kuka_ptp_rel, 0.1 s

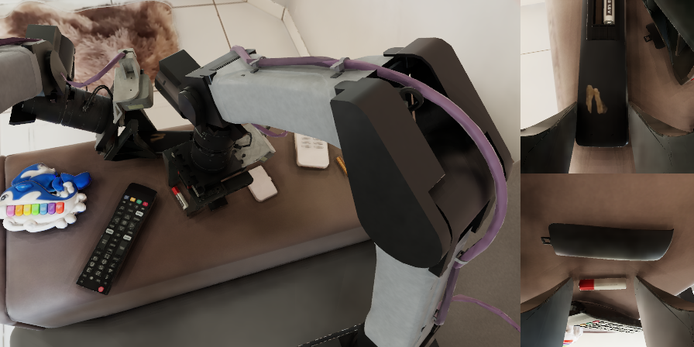R joints 24 116 75 -49 -6 98, 312 -30 12, -4 10 -99, -96 -27 1, 58. L joints -12 138 102 -51 61 86, 421 5 19, -16 -86 -49, -98 18 0, 46. Camera 68 5 578, 39 -26 -88, -30 -94 15

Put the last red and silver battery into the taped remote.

R: PTP_REL {A1 0.02, A2 0.03, A3 0.03, A4 -0.10, A5 0.00, A6 0.02}
R: GRIP(59.2)
L: PTP_REL {A1 0.05, A2 0.03, A3 0.05, A4 -0.10, A5 0.00, A6 0.09}
L: GRIP(30.1)
